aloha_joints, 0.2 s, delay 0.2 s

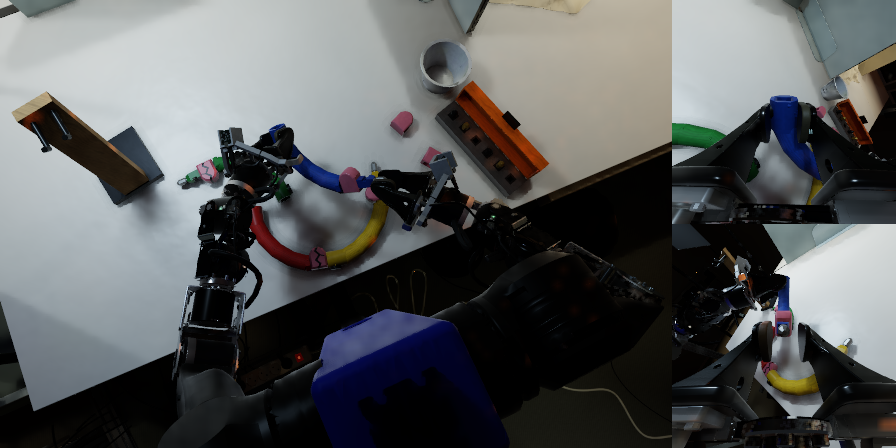R joints -17 38 -20 88 56 30 12, 240 -139 152, 75 64 -17, 43 -66 -61, 31. L joints -22 -11 37 68 -56 -6 23, 393 -11 127, 62 -65 -45, -37 -74 56, 30. Camera 93 12 919, 14 -6 -99, -41 -91 0
[-0.386, -0.199, 0.643, 1.183, -0.974, -0.107, 0.393, 0.36, -0.305, 0.662, -0.350, 1.531, 0.971, 0.531, 0.214, 0.37]

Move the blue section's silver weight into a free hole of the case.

[-0.386, -0.199, 0.642, 1.183, -0.974, -0.107, 0.390, 0.00, -0.307, 0.663, -0.352, 1.541, 0.965, 0.524, 0.216, 0.00]
